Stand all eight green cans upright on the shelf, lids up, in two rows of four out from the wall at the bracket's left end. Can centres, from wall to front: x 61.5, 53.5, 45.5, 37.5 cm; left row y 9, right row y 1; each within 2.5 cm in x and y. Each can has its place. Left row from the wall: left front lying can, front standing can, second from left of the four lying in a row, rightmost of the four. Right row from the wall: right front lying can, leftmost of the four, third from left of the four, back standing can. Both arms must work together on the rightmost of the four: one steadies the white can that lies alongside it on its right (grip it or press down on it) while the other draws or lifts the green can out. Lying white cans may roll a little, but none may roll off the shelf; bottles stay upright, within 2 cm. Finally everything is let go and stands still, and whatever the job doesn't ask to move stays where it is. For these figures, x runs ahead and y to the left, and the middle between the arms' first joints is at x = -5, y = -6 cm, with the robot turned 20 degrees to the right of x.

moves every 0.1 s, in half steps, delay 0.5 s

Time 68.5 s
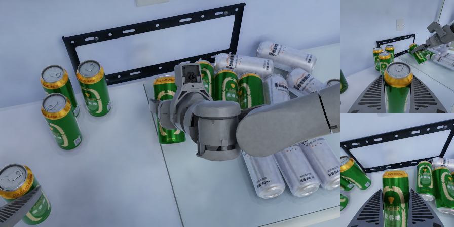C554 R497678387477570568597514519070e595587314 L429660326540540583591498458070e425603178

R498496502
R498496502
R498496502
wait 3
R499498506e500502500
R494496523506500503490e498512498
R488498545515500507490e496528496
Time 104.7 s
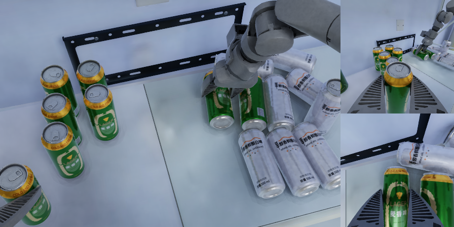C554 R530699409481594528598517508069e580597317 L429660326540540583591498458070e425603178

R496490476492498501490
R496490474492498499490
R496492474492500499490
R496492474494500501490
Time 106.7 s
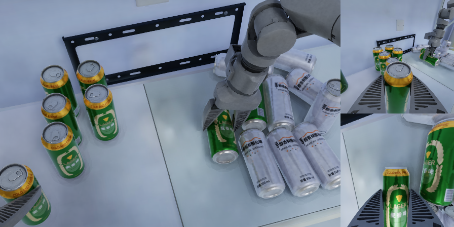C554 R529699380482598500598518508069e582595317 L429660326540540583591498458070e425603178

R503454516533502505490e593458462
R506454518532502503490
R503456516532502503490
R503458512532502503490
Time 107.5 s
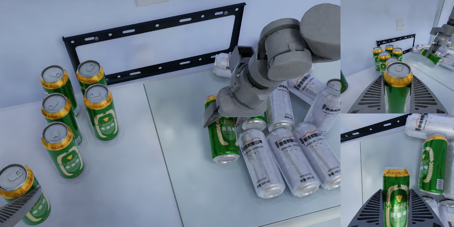C554 R529688379481594527598516514069e607587307 L429660326540540583591498458070e425603178

R501454514533502505490
R503464506530502503490
R504470502528502503490
R502470502528502503490
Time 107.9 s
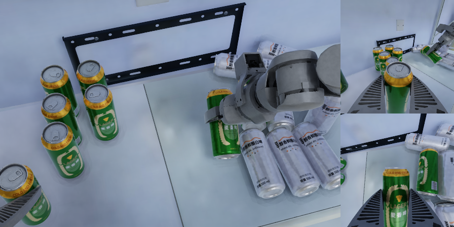C554 R529683379479587545597515517069e617587299 L429660326540540583591498458070e425603178

R502470504530502503490e517512470
R500480502518502502490e509502485
R499484506506502503490
R501484514
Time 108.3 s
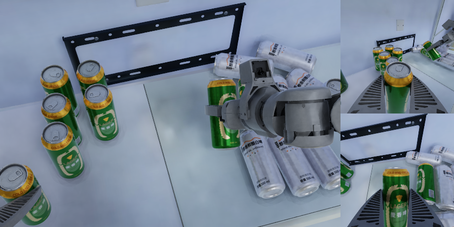C554 R529675381477574564597513521069e623589291 L429660326540540583591498458070e425603178

R501486512
R499488512
R499488510
R499490510
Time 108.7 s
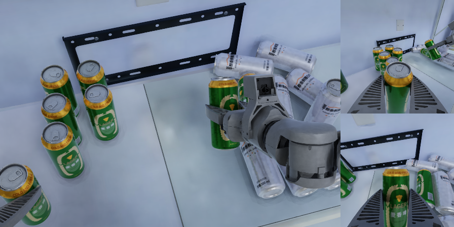C554 R529673380477566572597511521069e625592287 L429660326540540583591498458070e425603178

R501492508
R501494506
hold
hold
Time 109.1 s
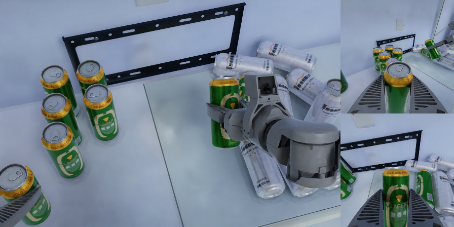C554 R529672380477565572597512521069e625592287 L429660326540540583591498458070e425603178

hold
hold
R499502506e498502502
R494504521506500501490e495510507
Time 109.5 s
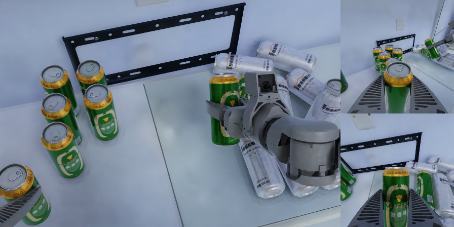C554 R529671381476564573597512521069e625591287 L429660326540540583591498458070e425603178

R487512535512498503490e487522511
R478520546518496502490e481536514
R468528551522494504490e475550516
R452528546527490506490e467562515
R435526536529486507490e463570511
R415528518531482509490e457578508
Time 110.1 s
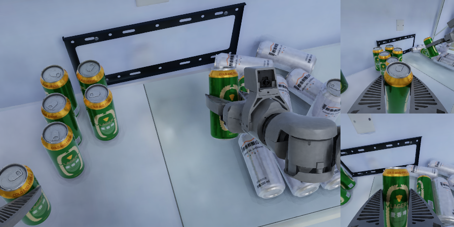C554 R528669387475559577597512522069e623594288 L429660326540540583591498458070e425603178

R397528493531476511490e452584502
R380526463531472511490e449588493
R373524431531468513490e446588485
R369528403527466514490e446584477
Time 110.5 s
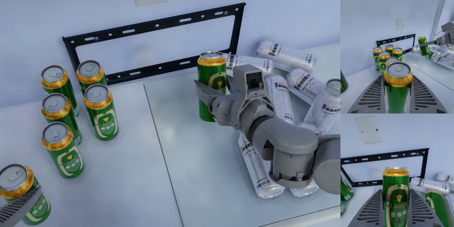C554 R519671399468541585595509531069e618604291 L429660326540540583591498458070e425603178

R371528383523464512490e447578471
R380524370519464512490e451570466
R396520371517468511490e455560466
R415518383513474509490e461550469
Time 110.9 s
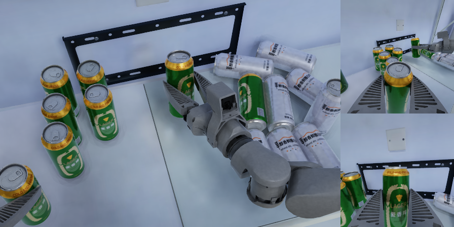C554 R497671395449515585586505551069e609619290 L429660326540540583591498458070e425603178

R437514405509480507490e470538475
R464510439505488506490e480524482
R486508473e491512491
R495504490
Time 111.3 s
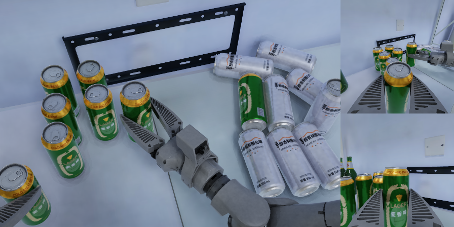C554 R473674372429497570570500571069e600632286 L429660326540540583591498458070e425603178

R497502494
R497502494
R497502494
R499504494
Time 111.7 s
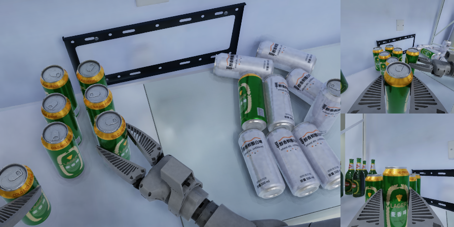C554 R465675360423491563563499578069e595637282 L429660326540540583591498458070e425603178

R499504494
hold
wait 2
R492504505
R485510511
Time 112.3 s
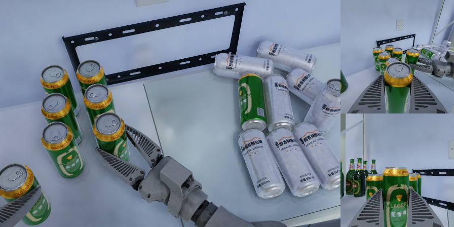C554 R465675359423491563563499578069e594638282 L429660326540540583591498458070e425603178

R482514518
R482514520
R482514518
R482514520
R489514513
R497512506
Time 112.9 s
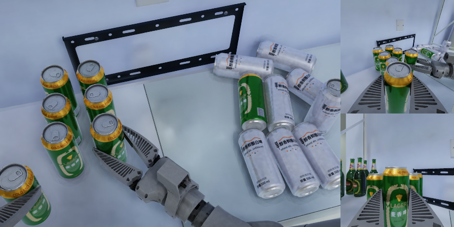C554 R462677361423491563563499578069e592639282 L429660326540540583591498458070e425603178

R502514504
R503512506
R503508506498502500514
R502504504498502500512
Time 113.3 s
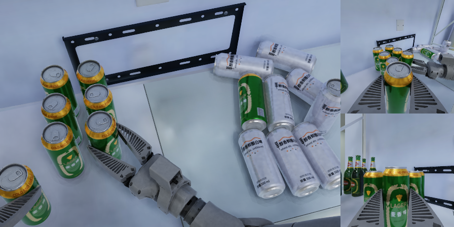C554 R459679363422491562563499578069e587641282 L429660326540540583591498458070e425603178

R502502504498502500509
R505506506
R505508506
R505508506
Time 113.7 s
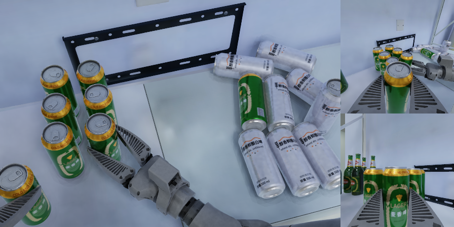C554 R459681363422491562563499578070e585642281 L429660326540540583591498458070e425603178

R512502497
R519494490498500496500
R521488484
R521486486499498494500
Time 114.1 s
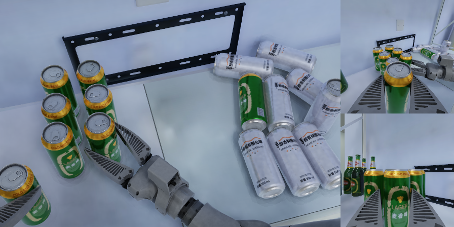C554 R459680363423491563563500578078e586642281 L429660326540540583591498458070e425603178

R521488484499500494500
R523486486499500494500
R523488484
R523486486500498496500
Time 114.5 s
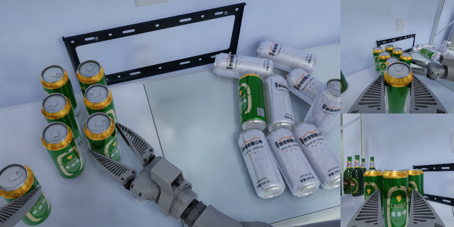C554 R461679362423492563563501577078e590640282 L429660326540540583591498458070e425603178

R521488484500498496506
R521484486500500496506
R519484486
R519484484
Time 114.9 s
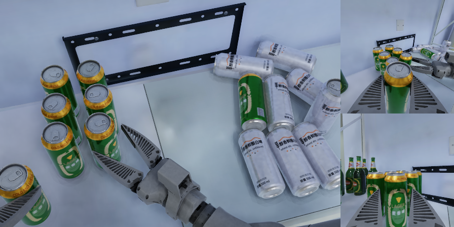C554 R465676359423495564564501577078e597636283 L429660326540540583591498458070e425603178

R521486484
R521486484
R521484486
R521484486
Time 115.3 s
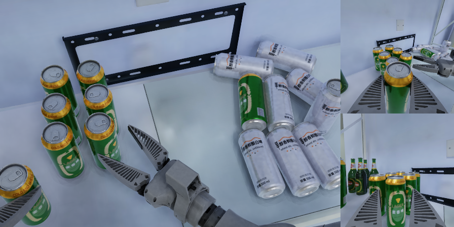C554 R469673355423496563563501577083e603632282 L429660326540540583591498458070e425603178

R513492491
R506500497
hold
hold
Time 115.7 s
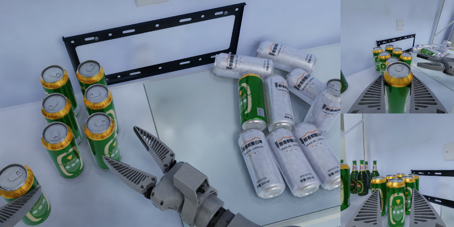C554 R473669352423496563563501577083e607630281 L429660326540540583591498458070e425603178

hold
hold
hold
hold
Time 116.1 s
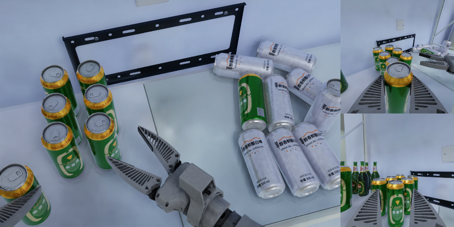C554 R474668352423496563564500577083e609628281 L429660326540540583591498458070e425603178

hold
R505502506e500498502
R519506528498506496500e505490508
R539510559491514495500e511476515
R562512587487520491500e518462522
R584512605487524487500e524448526
R607512617485530485500e529438528
R626510623480536484500e530430525
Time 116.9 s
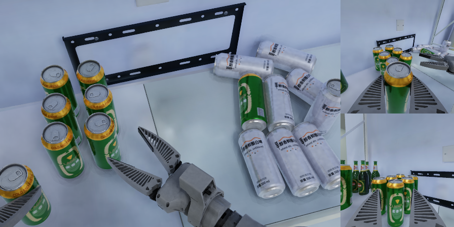C554 R476669353423498564564499577083e610626282 L429660326540540583591498458070e425603178

R641506620478538484500e530422523
R654502607478540484500e532418517
R663496594478540484500e531416511
R663492574477540486500e531416505
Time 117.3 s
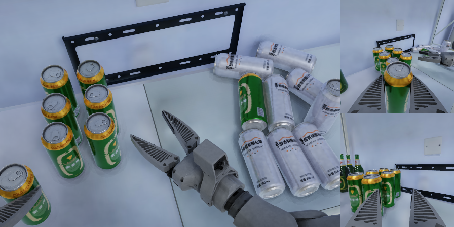C554 R492674372436512576576502565083e614618286 L429660326540540583591498458070e425603178

R661488552475542490500e528418499
R649486531475540492500e526424494
R632484512477536494500e523430488
R614484496478530496500e521438484
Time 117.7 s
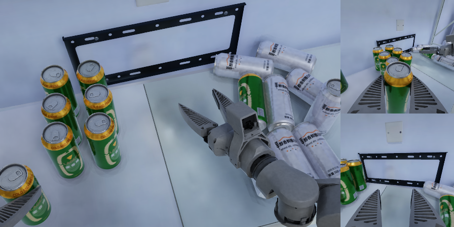C554 R523678392461533586591501541083e620603289 L429660326540540583591498458070e425603178

R593486486480526500500e516448482
R573486483486522501500e513458485
R551488485490516501500e509472489
R527490492492510501500e505484493
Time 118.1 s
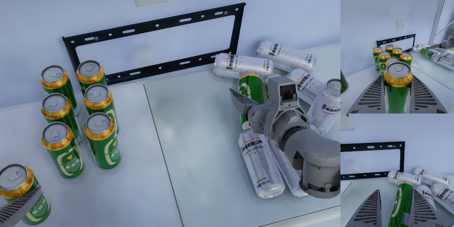C554 R554679398489551585599500513083e625589288 L429660326540540583591498458070e425603178

R510496495e502494498
R500498500
R498496502
R498496502
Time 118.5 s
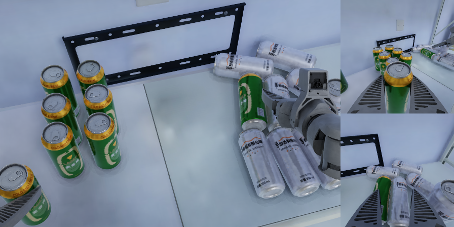C554 R569678394502561579600500498083e627580285 L429660326540540583591498458070e425603178

R498496502
hold
hold
hold
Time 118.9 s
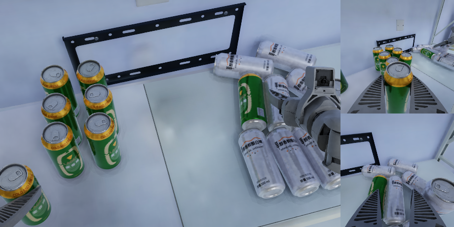C554 R571678393503563578600500496083e628579285 L429660326540540583591498458070e425603178

hold
L517510509e497512506
L559530531498504498490e494538519
L611546556498508496490e491568535
L645540573500510498490e490584547
L649520575504508500490e495584553
L626500563506506503490e500572548
L578490541504504504490e501548534
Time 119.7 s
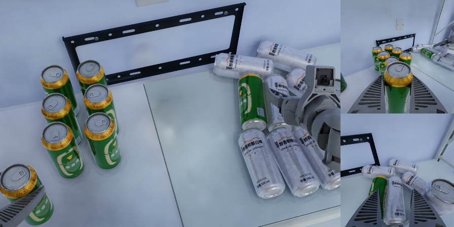C554 R571677393503563578600500496083e628579285 L434664328540540582590497457070e425607180

L530490519e500522518
L505496508
hold
hold
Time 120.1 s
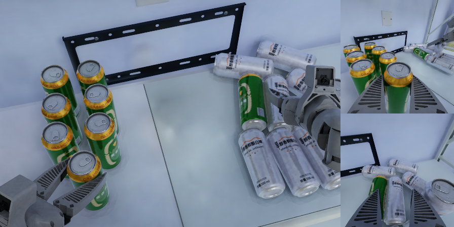C554 R571677393503563578600500496083e628579285 L463670341545540580588496452070e424619187

hold
R498512500498500500485
R498522498496500500485
R500532496494500499492
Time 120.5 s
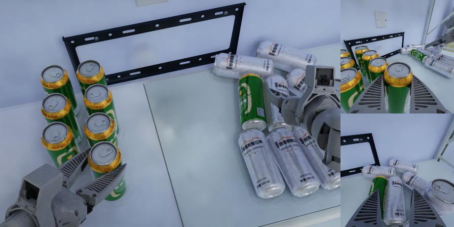C554 R571677393503563578600500496083e628579285 L467669343546539580587497452070e424623190

R500536496494500499500
R500536496494500501500
R500536496492500501500
R500536496492500499500e486496521
R500534496494500499500e486496523
